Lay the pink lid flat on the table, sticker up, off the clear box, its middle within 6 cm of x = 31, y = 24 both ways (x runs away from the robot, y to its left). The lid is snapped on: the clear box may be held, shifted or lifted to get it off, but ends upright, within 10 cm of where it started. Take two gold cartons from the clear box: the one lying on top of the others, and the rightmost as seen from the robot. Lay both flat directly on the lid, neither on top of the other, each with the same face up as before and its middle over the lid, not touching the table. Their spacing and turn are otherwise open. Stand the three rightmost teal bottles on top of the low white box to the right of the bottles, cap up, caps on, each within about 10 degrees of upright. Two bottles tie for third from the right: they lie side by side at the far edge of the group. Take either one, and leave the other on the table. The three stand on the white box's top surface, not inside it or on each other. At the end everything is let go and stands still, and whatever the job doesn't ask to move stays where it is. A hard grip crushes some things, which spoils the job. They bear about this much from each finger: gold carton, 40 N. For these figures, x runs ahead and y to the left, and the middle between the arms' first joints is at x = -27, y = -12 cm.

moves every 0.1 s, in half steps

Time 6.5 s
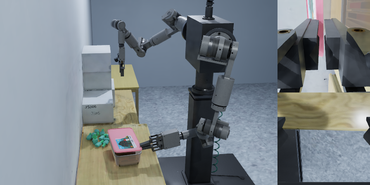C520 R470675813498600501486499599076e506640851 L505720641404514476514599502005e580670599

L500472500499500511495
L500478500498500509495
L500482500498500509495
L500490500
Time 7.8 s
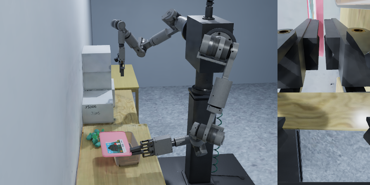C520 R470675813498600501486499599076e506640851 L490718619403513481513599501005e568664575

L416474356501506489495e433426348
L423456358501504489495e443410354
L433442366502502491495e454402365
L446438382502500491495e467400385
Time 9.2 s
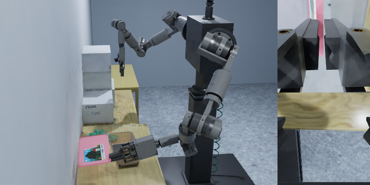C520 R470675813498600501486499599076e506640851 L471701578404524484524597504005e554633534

L500522502501500496496
L500526500
L500528500501500496496
L500528500
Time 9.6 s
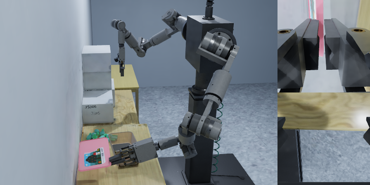C520 R470675813498600501486499599076e506640851 L471706578405527484526596504005e554634535

L500528500501500496496
L500528502
L500526502499500496496
L500528502
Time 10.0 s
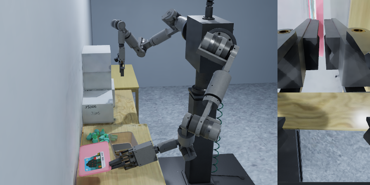C520 R470675813498600501486499599076e506640851 L471712578406529484529596504005e553636537

L500528500501500496496
L500528500
L500526500501500498496
L500528502501500496496
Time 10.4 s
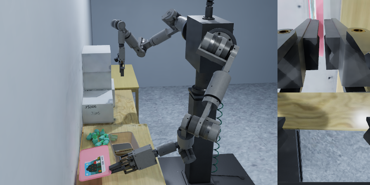C520 R470675813498600501486499599076e506640851 L471717578406532485531595505005e553637538

L500528500
L500528500501500496496
L500528500
L500528500501500496496
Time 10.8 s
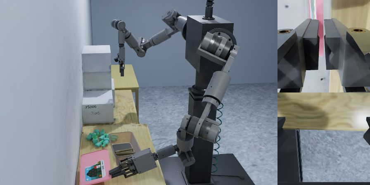C520 R470675813498600501486499599076e506640851 L471723578407534485534594506005e553639540

L500528502
L502528501499500496496
L500526502
L500526500501500498496
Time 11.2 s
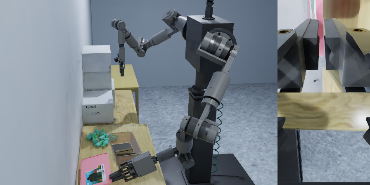C520 R470675813498600501486499599076e506640851 L471729578408537485536593506005e553641542

L500528500501500496496
L500528500500500494496
L500524500502500493496
L500524500502500491496
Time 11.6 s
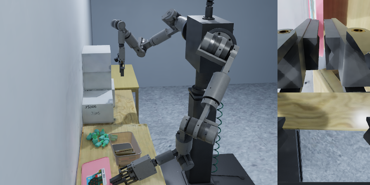C520 R470675813498600501486499599076e506640851 L471735578410541485540591507005e553641543

L500520502501500489496
L500516502501500489495
L500508498500500494514
L502504500501500496513
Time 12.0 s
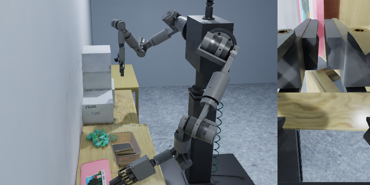C520 R470675813498600501486499599076e506640851 L471738579413546486546589508010e552640542

L502502500501500498512
hold
L504498501
L509498504
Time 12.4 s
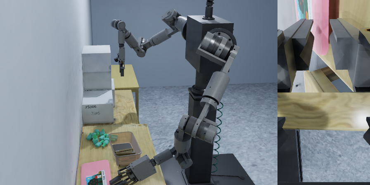C520 R470675813498600501486499599076e506640851 L472738579413547486546588508017e552640542

L515496502
L519496501
L513498501
L511494501504496499540
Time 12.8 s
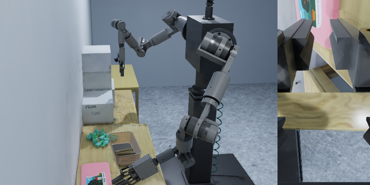C520 R470675813498600501486499599076e506640851 L475737579413547486546588509022e553640541

L513486501508492498540
L508480500513486495536
L504478499517480494517
L501474498519478493506
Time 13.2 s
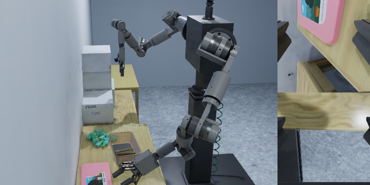C520 R470675813498600501486499599076e506640851 L477733580417552481548585523062e553638539

L501474498519478493500
L500478498517480496500
L500482500516484496500
L500490500508492498500
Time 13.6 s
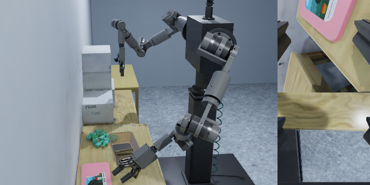C520 R470675813498600501486499599076e506640851 L477729579421557477547580538062e553637538

L500496498
hold
hold
L490496509504496501500e496504507
L467482533517480504500e483518529
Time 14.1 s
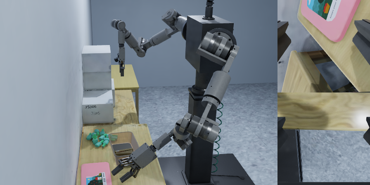C520 R470675813498600501486499599076e506640851 L475728580422558475544579543062e552638540

L447466567535462508500e469536559
L438456600550446510500e458546589
L449454626561438505500e450550614
L471456654569436495500e448544631
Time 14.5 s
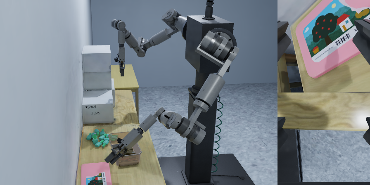C520 R470675813498600501486499599076e506640851 L464719602431565468514555582062e544646559

L503460675572436484500e451536640
L534460692568444475500e456526645
L557460694561456470500e467514638
L567458675552466468500e476506619
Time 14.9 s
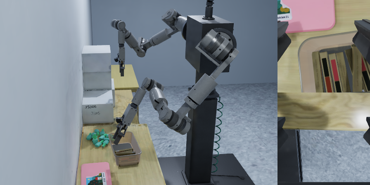C520 R470675813498600501486499599076e506640851 L472711640456588482483511598062e536651586

L561462637538478472500e484500593
L540474585522490482500e492498558
L517488533507498494500e498500523
L504496507
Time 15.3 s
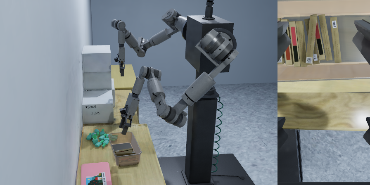C520 R470675813498600501486499599076e506640851 L479707655467594492476500597062e534652597

hold
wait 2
L505530495500504492500e508506492
L516598483502516477500e527520475
L528646472506522467500e542528461
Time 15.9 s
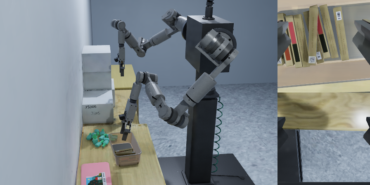C520 R470675813498600501486499599076e506640851 L481720653477597495485501599062e537653595

L530622470508514473500e537524468
L517554485503504489500e517510485
L503512497
hold
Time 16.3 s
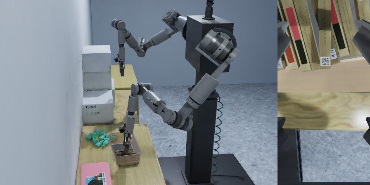C520 R470675813498600501486499599076e506640851 L484731649485599498488501599062e541656591

hold
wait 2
L500502502500500500495
L500504502500500500495
L500508500500500500495
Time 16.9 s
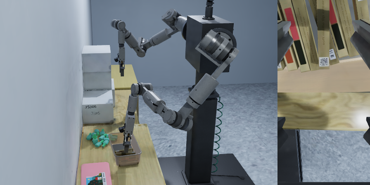C520 R470675813498600501486499599076e506640851 L484732649485599498489500599058e541656591

L500510502500500500493
L500512502500500500493
L502512501500500500493
L502512501500500500493
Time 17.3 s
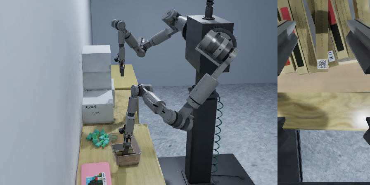C520 R470675813498600501486499599076e506640851 L484734650485599498489500599049e541656592

L500512502500500500493
L500512502500500500493
L500510502500500500493
L500512502500500500493
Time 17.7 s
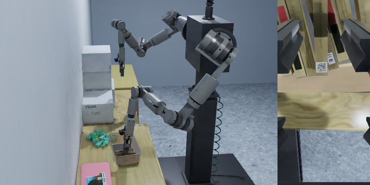C520 R470675813498600501486499599076e506640851 L484736650485599498488500599037e542657592

L500514502500500500493
L502512500500500500493
L502508500500500500493
L500504500500500500493
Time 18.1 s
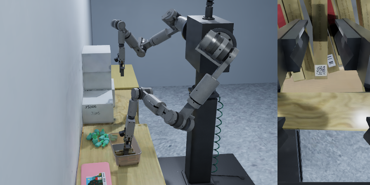C520 R470675813498600501486499599076e506640851 L484738650485599498488500599027e542657592

L500502500500500500493
L500502500500500500495
L500502502500500500493
L500500500500500500493
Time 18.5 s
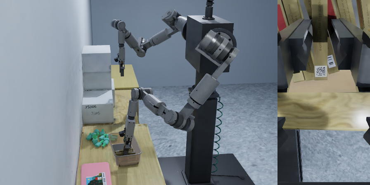C520 R470675813498600501486499599076e506640851 L484738650485599498488500599018e542657592

L500500500500500500495
L500500500500500500494
L500500500500500500495
L500500500500500500495
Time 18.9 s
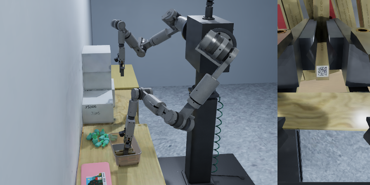C520 R470675813498600501486499599076e506640851 L484738650485599498488500599009e542657592

hold
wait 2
L500496500
L500492500
L500484500
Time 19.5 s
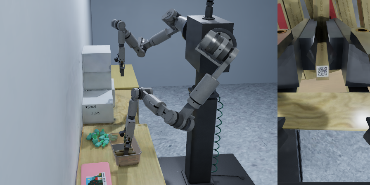C520 R470675813498600501486499599076e506640851 L484737650485599498488500599009e542657592

L500478500
L500474500
L500472500
L500474498
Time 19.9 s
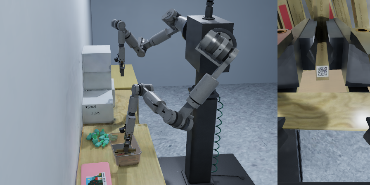C520 R470675813498600501486499599076e506640851 L485732651485599498489500599009e541656592

L501474496
L500474494
L500474492
L502474491
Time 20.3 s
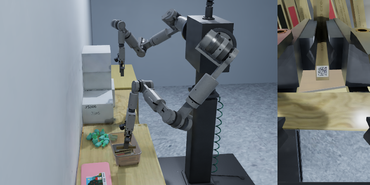C520 R470675813498600501486499599076e506640851 L485727649485599498489500599009e540655591

L502474491
L502474491
L502476493
L500480494
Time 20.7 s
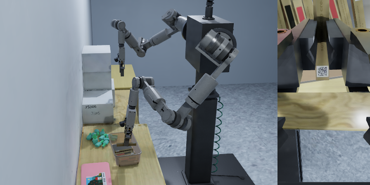C520 R470675813498600501486499599076e506640851 L485722648485599498489500599009e539655590

L500482494
L499490496
hold
hold
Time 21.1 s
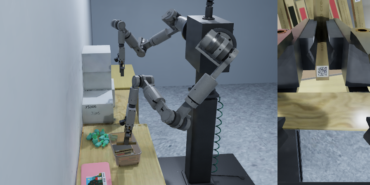C520 R470675813498600501486499599076e506640851 L485720647485599498489500599009e538654589

hold
L489498497e498500500
L459494484501496504500e499500502
L422492462504494507500e498500500
L396492437504492507500e498500500
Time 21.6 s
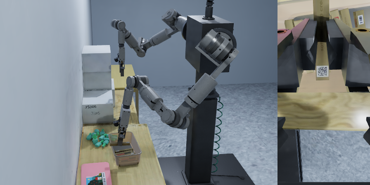C520 R470675813498600501486499599076e506640851 L474719641482598499486498599009e538654589

L385496413502490508500e495500505
L391506393500490506500e496502507
L406520379499492502500e498502509
L430534377500494498500e499502511
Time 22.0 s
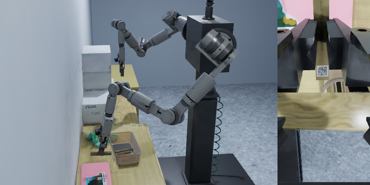C520 R470675813498600501486499599076e506640851 L453721617479598498482499598009e537655591

L459546385499496496500e500504510
L481554402499498494500e500504510
L498554424500500492500e499502511
L507546447500502492500e498502509
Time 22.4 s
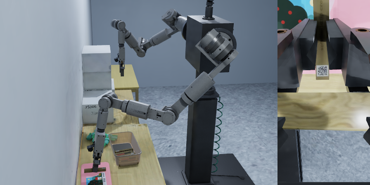C520 R470675813498600501486499599076e506640851 L449732598484599497482500598009e537655593

L507528471e500502506
L502510491e500500502
hold
hold
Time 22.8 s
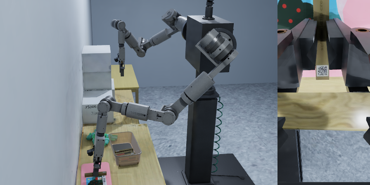C520 R470675813498600501486499599076e506640851 L450735595485599497482500598009e538656593

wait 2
L500508500
L500514500
L500518500
L500522500
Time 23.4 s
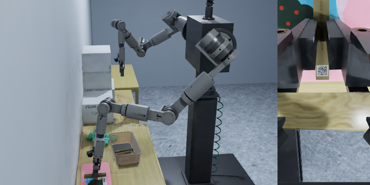C520 R470675813498600501486499599076e506640851 L449737596484599497482500598009e538656593

L500520500
L502516500
L502510500
L500506500
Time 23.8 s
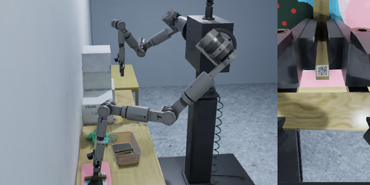C520 R470675813498600501486499599076e506640851 L450740596485599497482500598009e538656593

L500504500502500500527
L500502500502500500527
L500500500500500500520
hold
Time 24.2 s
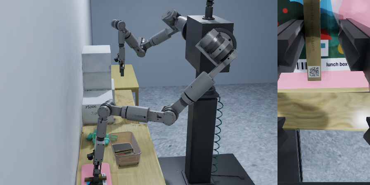C520 R470675813498600501486499599076e506640851 L450741596485599497482500598034e538656593

L500494500
L500488500
L500480500
L500476500
